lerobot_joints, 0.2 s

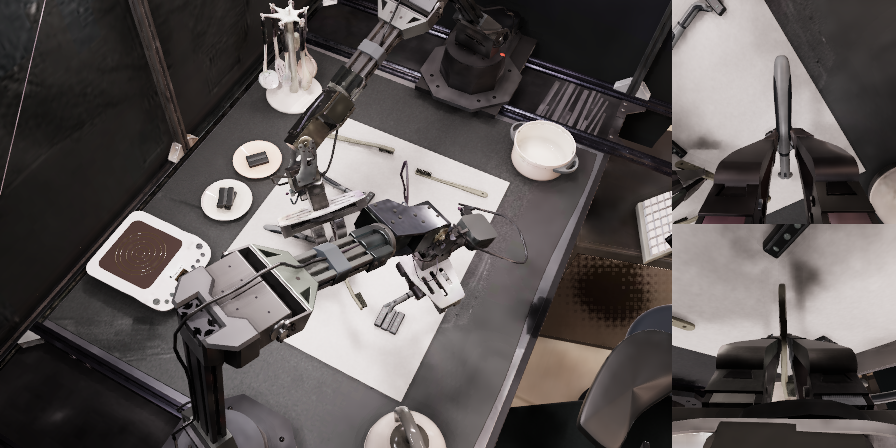R joints -14 39 -15 40 58 100, 16 101 51, -49 34 -80, -66 -75 8, 3. L joints -21 10 19 3 57 9, -127 101 87, 2 -8 -100, -83 55 -6, 9. Camera -244 589 989, 27 -49 -83, -88 -48 0
{"right_j1.pos": -14.0, "right_j2.pos": 39.3, "right_j3.pos": -14.8, "right_j4.pos": 39.6, "right_j5.pos": 58.1, "right_j6.pos": 100.1, "right_grip.pos": 6, "left_j1.pos": -20.5, "left_j2.pos": 9.5, "left_j3.pos": 18.9, "left_j4.pos": 2.9, "left_j5.pos": 56.9, "left_j6.pos": 9.0, "left_grip.pos": 16}

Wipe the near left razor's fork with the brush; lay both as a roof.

{"right_j1.pos": -14.0, "right_j2.pos": 39.3, "right_j3.pos": -14.8, "right_j4.pos": 39.6, "right_j5.pos": 58.1, "right_j6.pos": 100.1, "right_grip.pos": 0, "left_j1.pos": -20.4, "left_j2.pos": 7.9, "left_j3.pos": 21.1, "left_j4.pos": 2.9, "left_j5.pos": 56.4, "left_j6.pos": 16.0, "left_grip.pos": 0}
